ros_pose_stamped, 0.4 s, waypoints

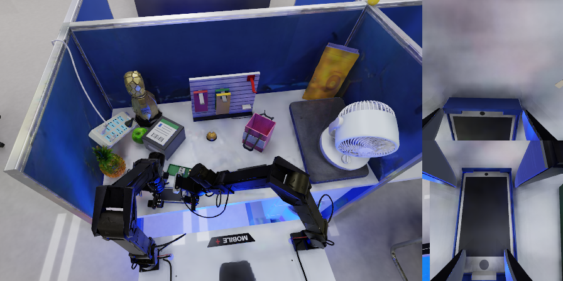R 231 170 22, 12 69 -71, 99 -16 1, 37. L 245 260 13, 0 1 -100, 98 -17 0, 78. Camera -131 96 939, 56 -7 -83, -12 -99 0
right_pose: {position: {x: 0.2312, y: 0.1696, z: 0.0222}, orientation: {x: -0.705, y: -0.599, z: -0.292, w: 0.242}}
right_gripper: {position: 0.0371}
left_pose: {position: {x: 0.2454, y: 0.2602, z: 0.0130}, orientation: {x: -0.766, y: -0.642, z: -0.002, w: 0.002}}
left_gripper: {position: 0.0781}

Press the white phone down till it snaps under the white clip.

right_pose: {position: {x: 0.2293, y: 0.1654, z: 0.0237}, orientation: {x: -0.709, y: -0.602, z: -0.279, w: 0.238}}
right_gripper: {position: 0.0364}
left_pose: {position: {x: 0.2450, y: 0.2602, z: 0.0239}, orientation: {x: -0.768, y: -0.641, z: -0.004, w: 0.003}}
